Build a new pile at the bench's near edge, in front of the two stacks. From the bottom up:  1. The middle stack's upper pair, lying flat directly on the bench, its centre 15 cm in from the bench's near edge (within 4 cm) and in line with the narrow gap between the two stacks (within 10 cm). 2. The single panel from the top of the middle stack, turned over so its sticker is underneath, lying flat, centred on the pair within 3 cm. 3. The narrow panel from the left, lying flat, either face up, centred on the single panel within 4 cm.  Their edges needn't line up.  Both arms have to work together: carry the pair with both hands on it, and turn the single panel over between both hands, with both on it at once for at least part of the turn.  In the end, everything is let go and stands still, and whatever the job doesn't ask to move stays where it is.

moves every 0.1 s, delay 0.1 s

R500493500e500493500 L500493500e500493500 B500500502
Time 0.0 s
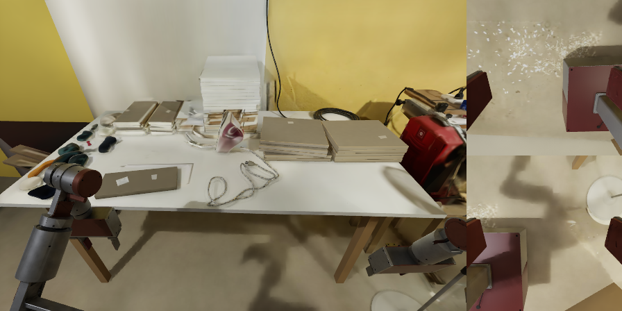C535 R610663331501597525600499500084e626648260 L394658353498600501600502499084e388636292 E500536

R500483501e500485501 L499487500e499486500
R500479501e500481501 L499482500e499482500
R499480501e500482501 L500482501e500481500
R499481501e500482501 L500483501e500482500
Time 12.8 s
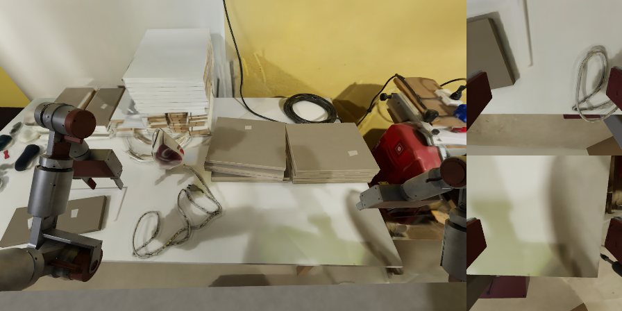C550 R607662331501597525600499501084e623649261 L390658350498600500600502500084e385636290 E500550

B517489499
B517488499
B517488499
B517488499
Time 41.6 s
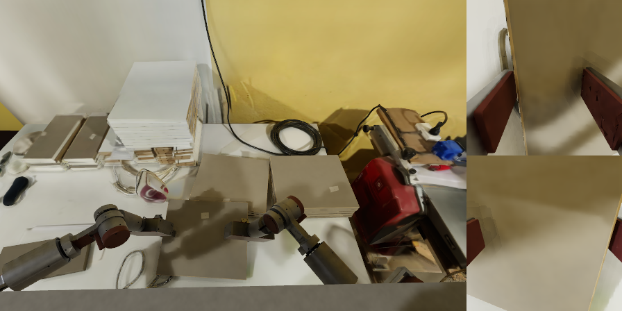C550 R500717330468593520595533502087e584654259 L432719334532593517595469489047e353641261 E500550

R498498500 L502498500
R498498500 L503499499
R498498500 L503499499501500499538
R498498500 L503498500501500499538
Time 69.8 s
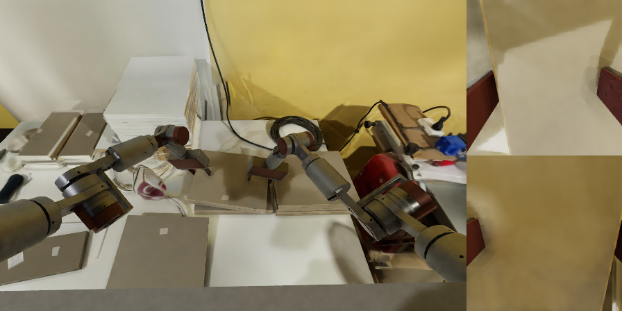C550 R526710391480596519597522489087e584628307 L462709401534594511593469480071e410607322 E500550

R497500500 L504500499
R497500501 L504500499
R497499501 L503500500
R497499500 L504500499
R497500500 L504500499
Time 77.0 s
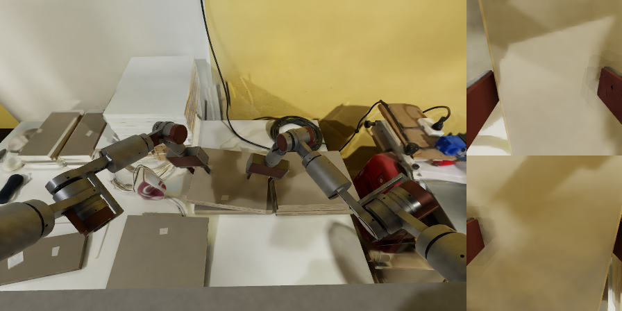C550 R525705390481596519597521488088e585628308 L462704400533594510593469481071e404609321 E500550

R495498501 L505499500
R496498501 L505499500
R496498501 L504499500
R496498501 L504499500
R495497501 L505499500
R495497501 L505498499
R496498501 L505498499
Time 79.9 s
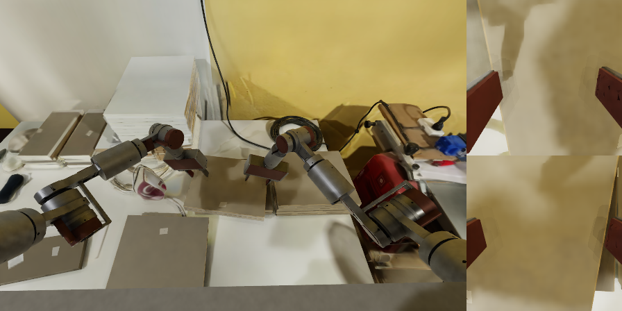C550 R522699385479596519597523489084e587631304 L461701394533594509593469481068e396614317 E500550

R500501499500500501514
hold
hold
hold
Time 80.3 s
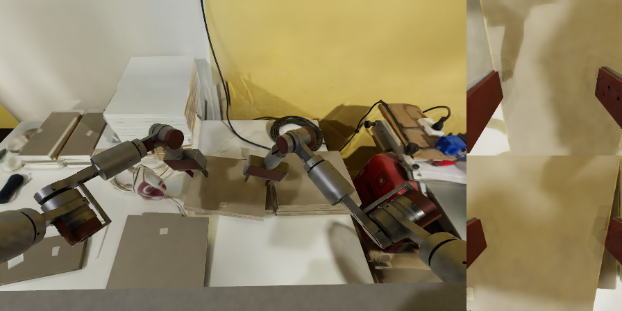C550 R522700384479596519597524489084e588632304 L461702394533594509593470481068e395614317 E500550

hold
R502501500 L498499500500500499500
R504501499500500502500 L496498500500500498500
R508502498501499504500 L492498500501500496505
R511503497501499505500 L490497501501500495500
R509505497501499504495 L491500500500500496500
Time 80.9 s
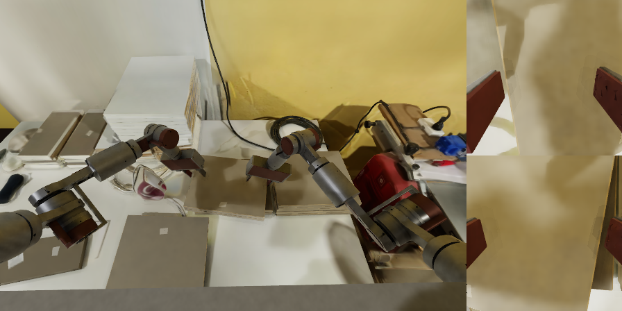C550 R524700383475595520596527490084e591633302 L458701394536593510592466481064e392615316 E500550

R505507498501499503495 L495502500500500497500
R502508499 L498505500
R500508500 L500506500
R499504500 L501503500
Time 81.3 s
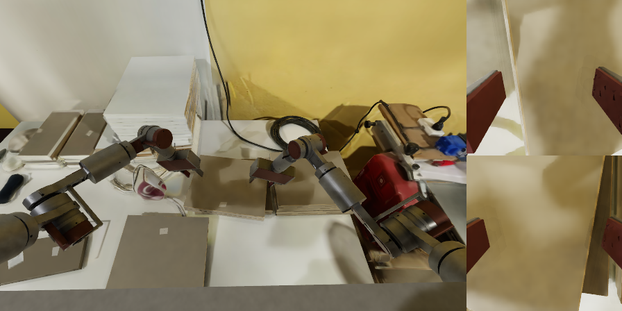C550 R526702383471594521595531491080e594636300 L456702394539592510591463481063e389616315 E500550

hold
hold
hold
R500502500 L501502500
R499503500 L501504499
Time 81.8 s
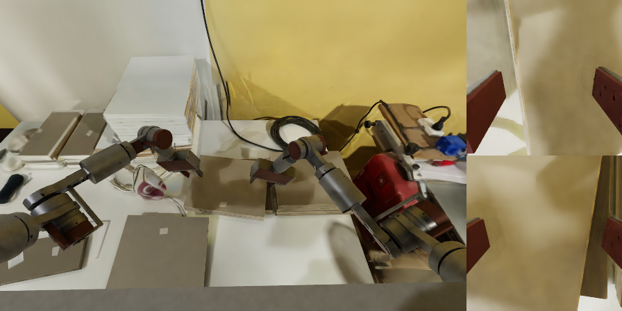C550 R526703383472594521595531491080e594636300 L456702394539592510591463481063e389616315 E500550

R499506500 L502507499
R499509499 L503509499501501500500
R499511499 L504510498
R498511499 L503510498
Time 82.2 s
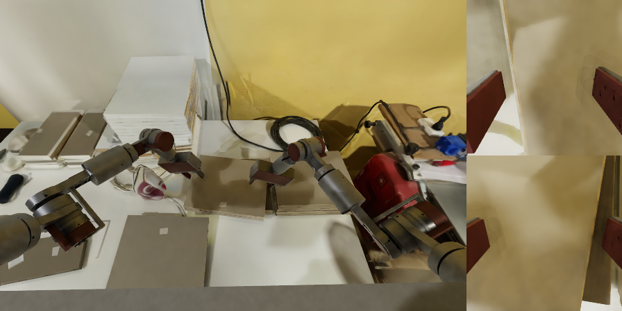C550 R526705383471594521595531491080e594636299 L457705394539591510591463480063e391617315 E500550

R498508499 L503507499
R499505499500501500500 L502505499
R500503500 L501503499
hold
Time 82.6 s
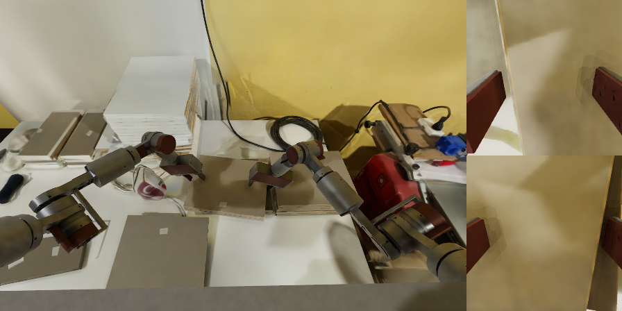C550 R525708383471594521595531490080e593637299 L458708393539591510591463480063e392618314 E500550

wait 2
R499501500 L501501500
R498501500 L502500500
R497500500 L504500500
R495500501 L504501499
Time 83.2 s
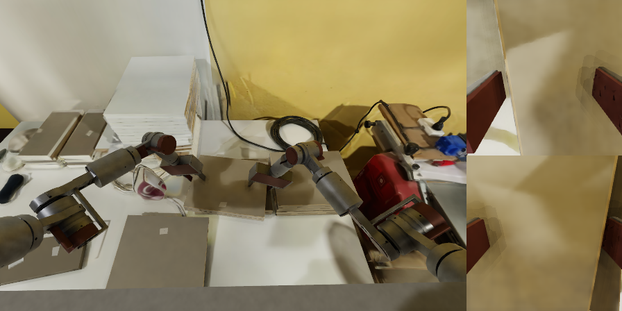C550 R525709383471594521595531490080e592637299 L458708393539591510591463480063e392618314 E500550

R495501501 L505501499
R495501500 L505500500
R495500501 L505500499
R496500501 L504500499
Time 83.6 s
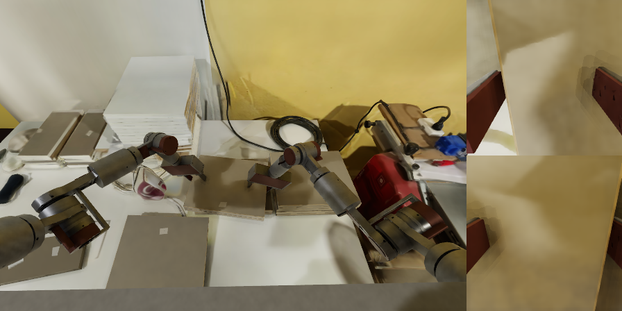C550 R524710382472594520595530490080e591636299 L459708393538592511591464480063e393618315 E500550

R496500500 L504500499
R495500500 L505500499
R495499501 L505500499
R496499501 L504500499
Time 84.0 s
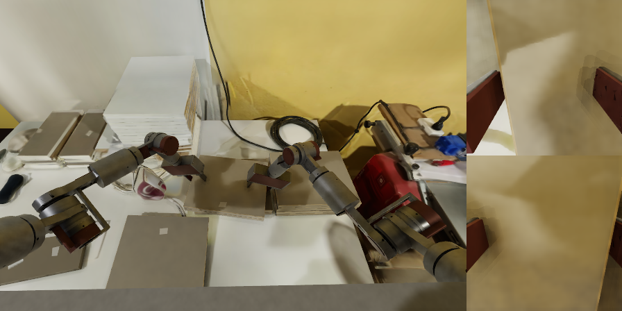C550 R524710382473594520595529490081e590636299 L459708393538592511591465480064e394618315 E500550

R496500500 L503500500
R496500500 L504500499
R497500500 L503500499
R497499500 L503500500
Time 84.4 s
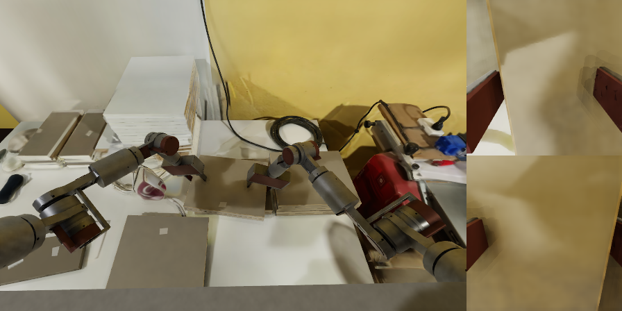C550 R524710383473594520595529490082e590636299 L459708393537592511592465480065e394618315 E500550

R496499500 L503500499
R496499501 L503500499
R497499500 L503500499
R497499500 L504500499
R497499500 L503500500
R497499501 L503500500
R497499501 L504500499
R497499500 L503500499
R497499500 L503500499
R497499500 L504499499
R497499500 L504500499
R497500500 L504500499
R497499500 L505499499
R497499500 L505499499
R496499501 L505499499
R496499500 L505499499
R497499500 L506499499
R497499500 L506499498
R497499500 L506498498
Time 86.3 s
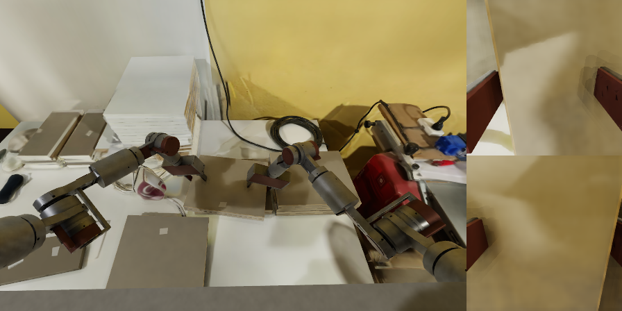C550 R524710383474594520595529490082e590636299 L459709393537592511592466480066e394618315 E500550

R497499500 L506499498
R496499500 L506499499
R496499501 L505499499
R497499501 L505499499
R497499500 L505499499
R496499500 L505499499500500498508
R496499500 L505499499
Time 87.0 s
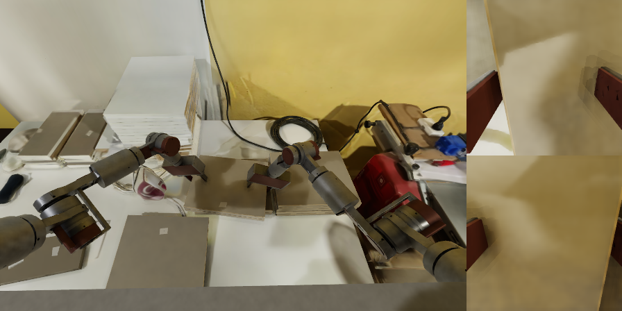C550 R524710383474594520595529490082e590636299 L459708393537592511592466480067e394618314 E500550

R497499500 L504499499
R496499501 L504499499
R496499501 L505499499
R496499500 L505499499
R496499500 L505499499
R497499500 L505499499
R497499500 L504499499
R496499500 L504499499
R496499501 L504500499
R496499500 L505499499
R496499500 L505499499
R497499500 L504499500
R497499500 L504499499
R496499501 L505499499
R496499501 L505499499
R497499500 L504499499
R496499500 L504499499
R496499500 L505499499
R497499501 L505500499
R496499500 L504500499
R496499500 L504499500
R496499500 L505499499
R496498501 L505499499
R496499501 L505499499
R497499500 L504499499
R496499500500500500507 L504499499
R496498500 L505498500
R496498500 L505498499
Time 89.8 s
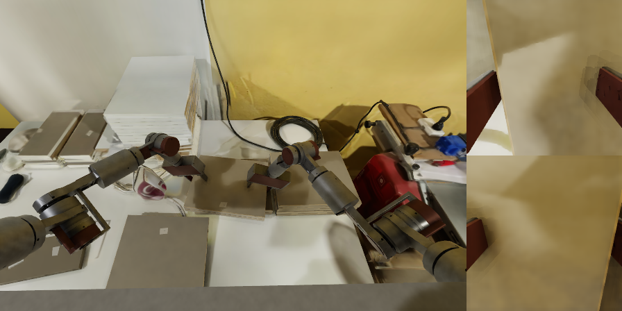C550 R524710383474595520595528490082e590636300 L459708393538592511592465480069e394618314 E500550

R497496500 L504497499
R496495500 L504495499
R496494500 L504494500
R496493501 L504494500
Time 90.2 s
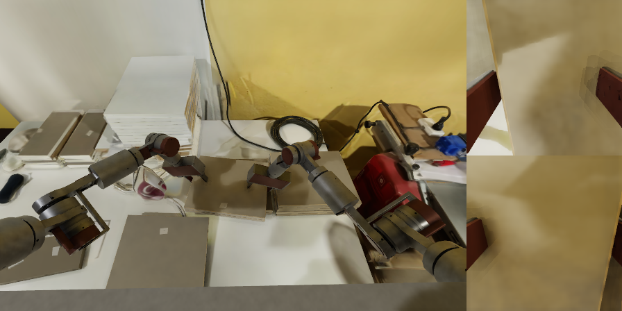C550 R525710382475595519596527490083e590636300 L460708392538592510592465481069e393619314 E500550

R496492501 L504493500
R496492501 L504493500
R496493501 L504494500
R496493501 L504494500
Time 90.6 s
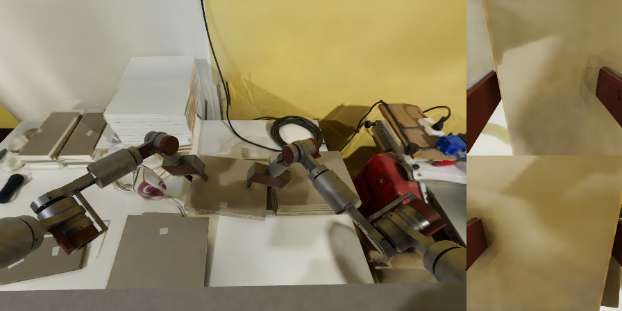C550 R525708382475595519596527490083e590636300 L460706392538592510592465481069e392618314 E500550

R496494501 L504495500
R496496501 L504496500
R496497501 L504497500
R496497501 L504498500
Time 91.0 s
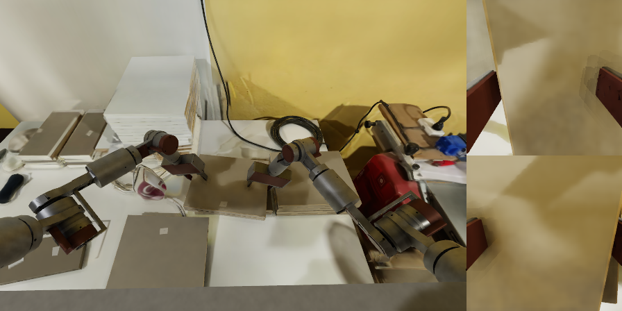C550 R525707382475595519596527490083e591635300 L460705392538592510592465481069e392618314 E500550

R496497501 L504499500
R496498501 L504499500
R496498501 L504498500
R496497501 L504498500
R496498501 L504499500
R496498501 L504499500
R496497501 L504498500
R496498501 L504498500
R496498501 L504499500
R496497501 L504499500
R496497501 L504498500
R496498501 L503498500
R496498501 L503499500
R496497501 L503499500
R496498501 L502499500
R496498501 L502498500
R496498501 L503499500
R496498501 L503499500
R496498501 L503499500
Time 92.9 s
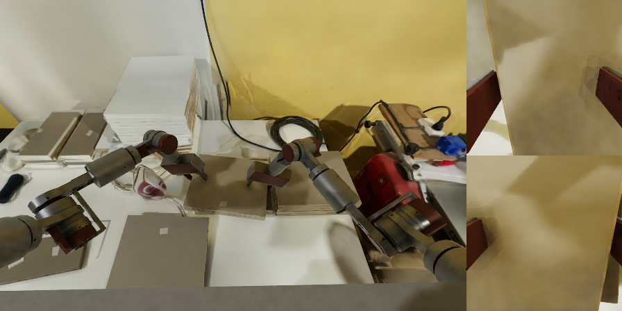C550 R524707382475595519596528490083e591635300 L459705392538592510591464481069e391618314 E500550

R496498500 L503499500
R496498501 L503499500
R496498501 L504499500
R496498501 L504499500
R497498501 L503499500
R497498500 L503498500
R496497500 L504499500
R496498501 L504499500
R496498501 L504499500
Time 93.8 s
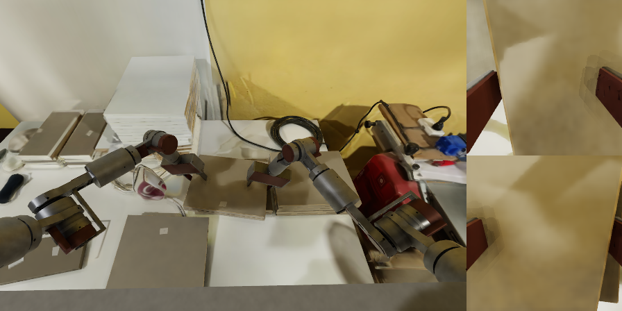C550 R524707382475595519596528490082e591635300 L459705392538592510591464481069e391618314 E500550

R497498501 L504499500
R497498501 L503498500
R496498501 L503498500
R496498501 L504499500
R496498501 L504499500
R496498501 L503499500
R497499501 L503500500
R497501501 L504501500
R495502501 L504504500
R496504500 L504505500
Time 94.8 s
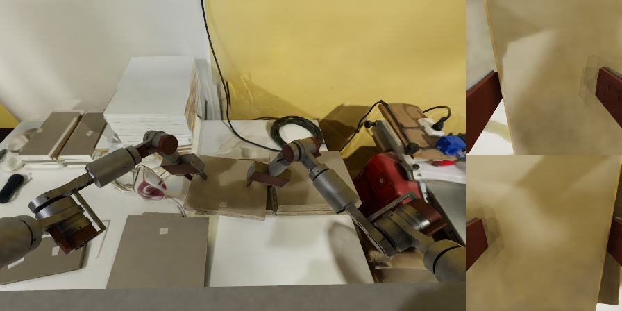C550 R524707382475595519596528489082e590635300 L459705392538592510591464481068e392618314 E500550

R497505500 L504505500
R497505501 L503505500
R498504500 L502504500
R500500500500500500500 L500500500
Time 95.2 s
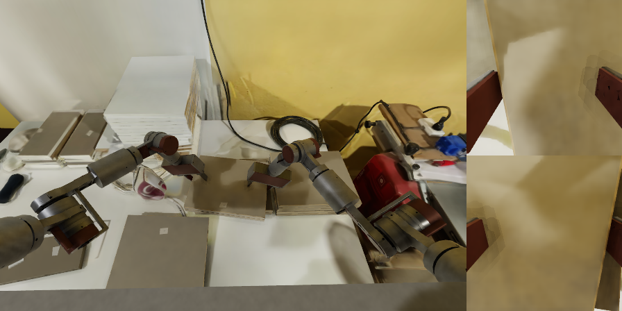C550 R525708383475595520596528490082e590635300 L460707392539592511591464480068e393618314 E500550

R500500500500500500500 L500500500
R484494499 L506497499
R492496500 L505497499
R496498500 L503499499
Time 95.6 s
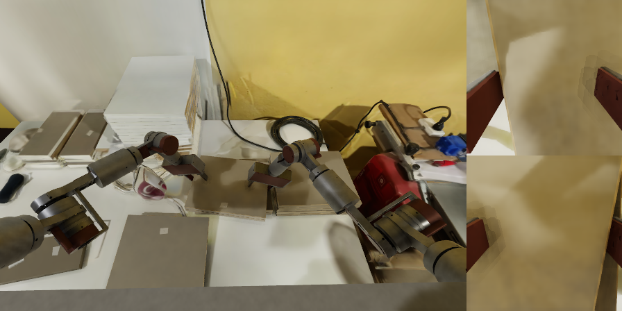C550 R525709383475595520596527490081e590636300 L460706392538592511591464480067e393618314 E500550

R497499500 L503500500
R497500500 L503500500
R498500499 L503499500
R499499498 L502500500500500501500
R501499498 L501500500500500501514
R503500497500500502500 L500500500500500501505
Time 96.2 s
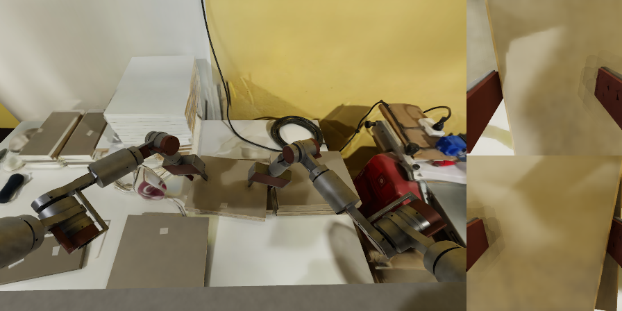C550 R525709382475595520596527490081e591636299 L461706392538592510591465480072e393618314 E500550

R503500497 L500501500500500502504
R505501497501500501500 L499502500500499503500
R503502498 L501503500
R501503499 L501504500500500503500
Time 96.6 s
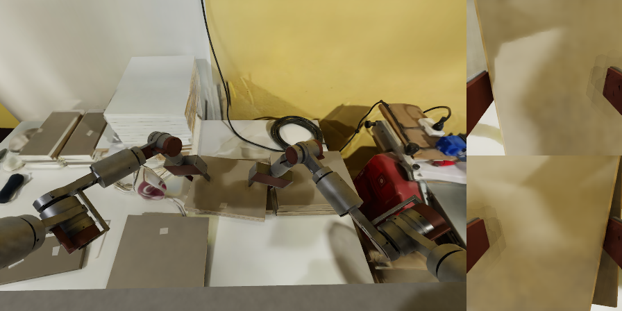C550 R525707382472594521595530490080e593637298 L461707392536593511592467480080e394618315 E500550

R500503500 L501504500
R499503500 L501503500e506505497
L500502499e504506496
hold
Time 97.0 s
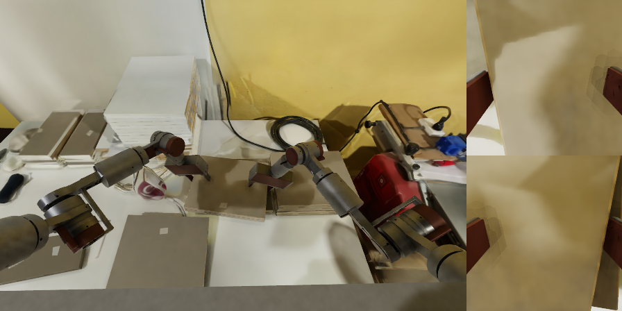C550 R525708382472594521595531490080e593637298 L461707392534594511593469480080e396618315 E500550

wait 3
L501501500
R499500500
R498501501 L502500500501500501500
R497501501 L503500500
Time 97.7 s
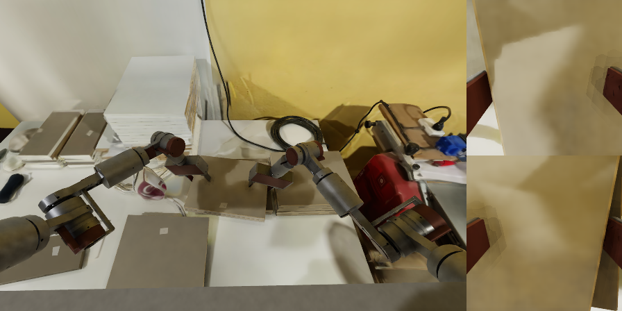C550 R525708382472594521595531490080e593637298 L461708392533594511593470480080e397619314 E500550

R496501501 L503502499
R496501500 L503501500
R497500500 L503501500
R497500501 L502501500
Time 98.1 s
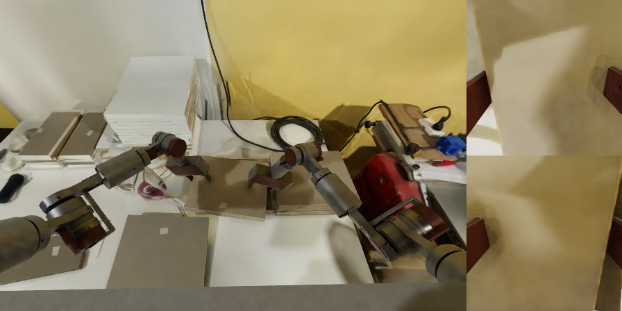C550 R525709382473594520595530490080e592637298 L462708392532594512594471480080e397619314 E500550

R496500501 L503501500
R496500500 L504500499
R497500500 L503500499
R496500500 L503501500
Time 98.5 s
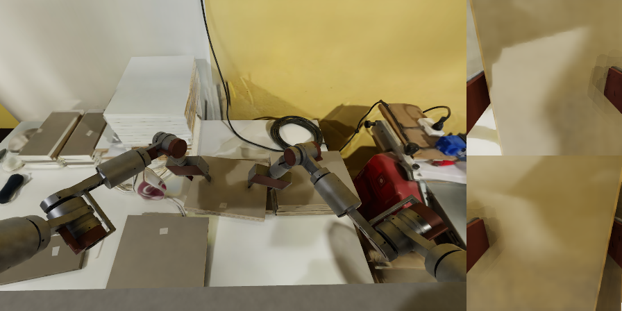C550 R525710382473594520595529490080e591637298 L462708392531594512594471480081e398619314 E500550

R496500500 L504500500
R495500500 L504500499
R495499501 L504500499
R495499501 L505500499
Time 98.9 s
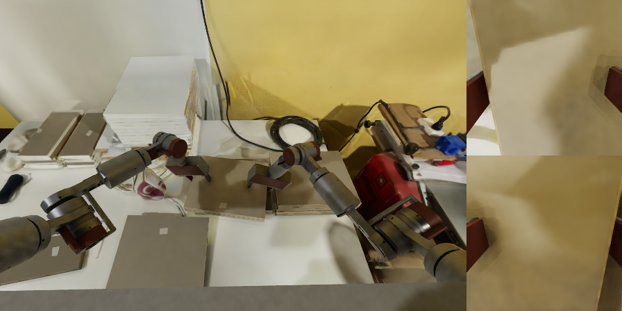C550 R525710382474594520595529490081e591637298 L462708392531594512594471481082e398619314 E500550

R500500500500500500500 L500500500
R500500500500500500500 L500500500
R504501501 L502500500
R502501500
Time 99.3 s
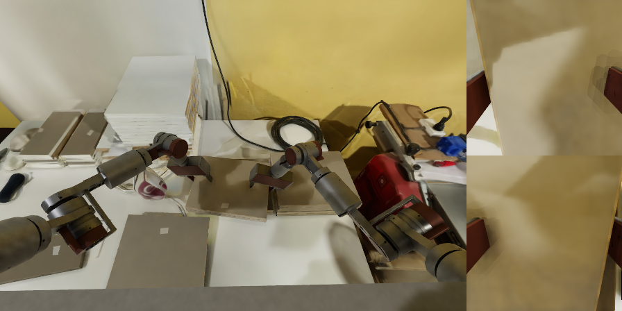C550 R530710382474594520595528489080e595637298 L466708392532594512594470480081e402619314 E500550

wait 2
L500501500
R500499500 L499501500
R499498499500500501500 L497500501
R498498498 L495501501
R499498498501499501500 L494501501
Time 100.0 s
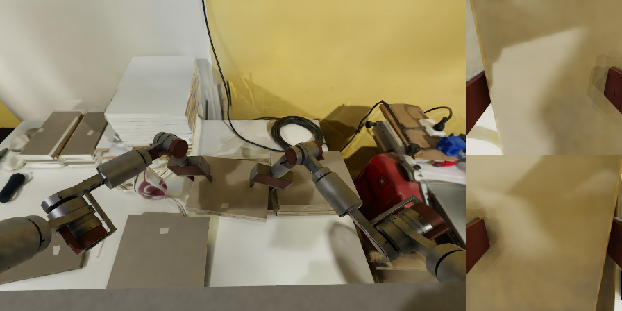C550 R530710382474594520595529489080e595637298 L466708392532594512593470480081e401619314 E500550

R499498498 L494501501
R499499499500500501500 L495501501
R499499499 L496501501
L498501500
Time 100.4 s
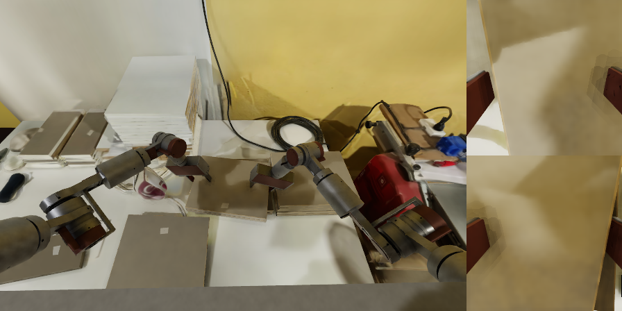C550 R530709381473594521595530490080e596638297 L465708392533594511593470480081e401619314 E500550

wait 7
R499501500
R498501501 L501500500
R499500501
R498500500500499501500 L502500500
R498500500 L502500500
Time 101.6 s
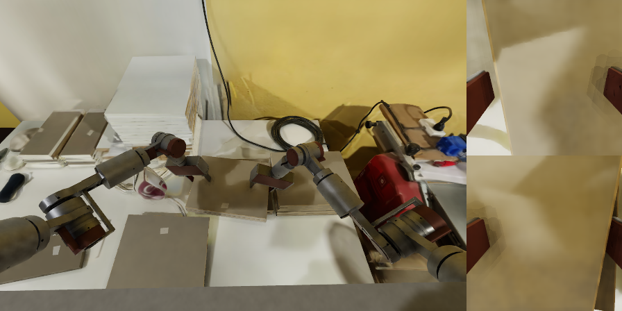C550 R530709381473594521595530490080e596638297 L465708392533594511593470480081e400619314 E500550

R497500501 L502500500
R497500501 L502500499
R497500500 L502500499
R497501500 L502500500
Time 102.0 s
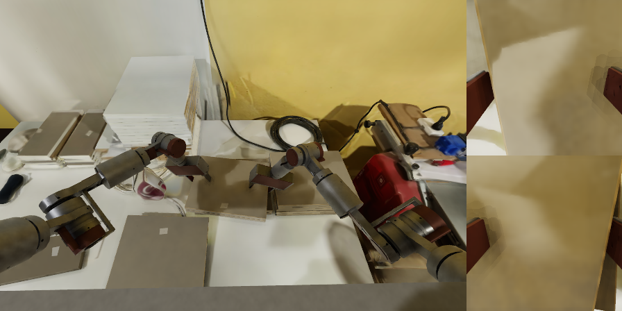C550 R526709381472594520595530490080e592638297 L462708392533594512593470480081e397619314 E500550

R497501501 L503500500
R497500501 L503500500
R498499501
R498500501 L502500500499499499500
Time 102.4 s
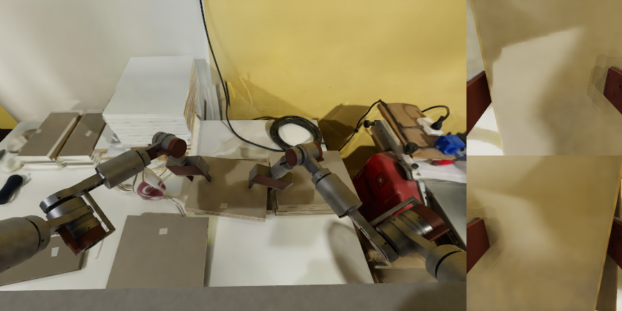C550 R526710381472594520595530490080e592637298 L462708392532594512593470480081e397619314 E500550

R497500500
R497500500 L503500499
R497500501
R498500500
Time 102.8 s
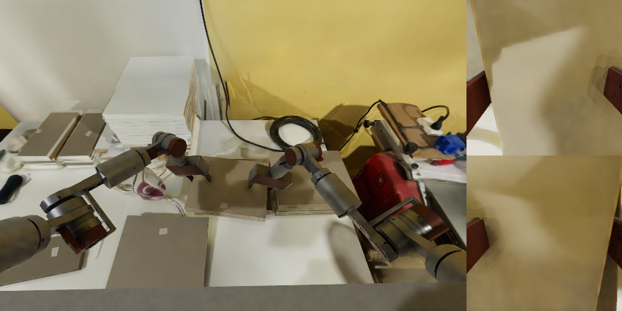C550 R525710381473594520595530490080e591637298 L462708392532594511594470481081e398619314 E500550

R498500500
R498499500
R498499501
R498500501
hold
hold
R498500500
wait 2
R498499500
R498499500
R498500501
R498500500
R498500500
R497500500 L502500500
R497499500 L502500500
R497500501 L502500499
R496500501 L503500499
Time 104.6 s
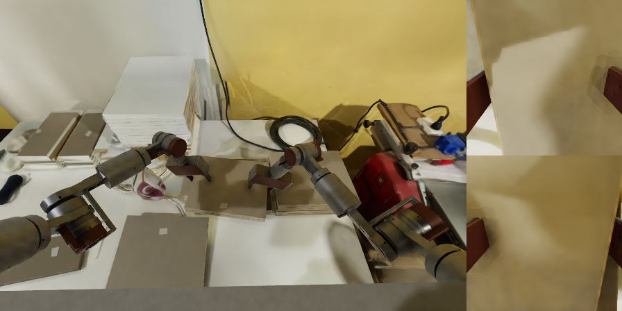C550 R525710381473594520595529490081e591637298 L462708392532594511594470481081e398619314 E500550

R496499500 L503500500
R496499500 L503500500
R495499501 L503500499
R495500501 L503500499
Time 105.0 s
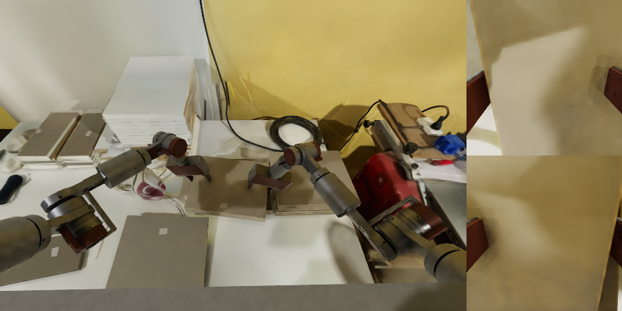C550 R525710382473594520595529490081e591637298 L462708392532594511594471481081e398619315 E500550

R495500500 L503500499
R495499500 L503500500
R496499501 L503500500
R496499501 L504500499 B500500506
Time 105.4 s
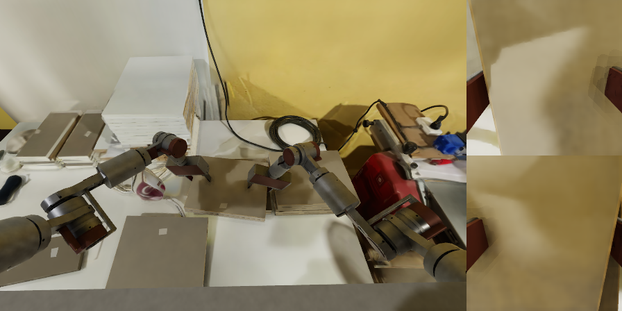C550 R525710382473594520595529490082e590637298 L461708392531594511594471482082e398619314 E500550

R500500500 L500500500500500500500 B500500500
R500500500 L500500500500500500500 B500500500
R503499499 L508500499
R504500499
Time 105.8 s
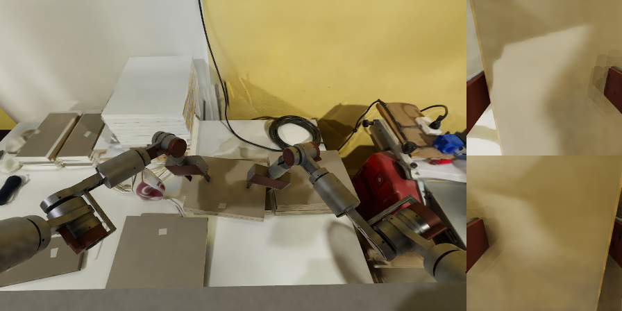C550 R524710381472594520595530490081e590637298 L460708392531594511594472481081e398619314 E500550

R501500500
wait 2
R501501500 L500500500
R502501500 L499500499
R504500499 L497500499
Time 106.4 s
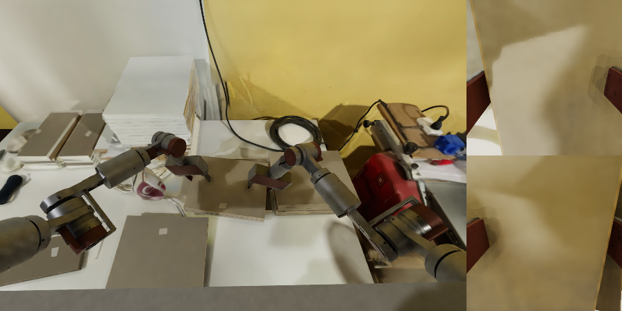C550 R525710381472594520595530490080e591637298 L461708392532594511594471481081e397619314 E500550

R505500499 L495500499500499499500
R505500499 L496500500
R504500499500499499500 L497501500
L498501500
